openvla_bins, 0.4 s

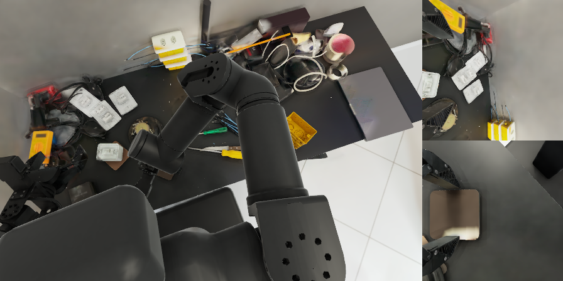R -183 100 883, 0 25 97, -93 -37 9, 86. L -437 19 659, -15 -66 74, 98 -17 5, 108. Camera 887, 0 -25 -97

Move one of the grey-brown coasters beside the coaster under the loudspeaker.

127 128 131 128 128 128 178 128 128 128 128 128 128 255
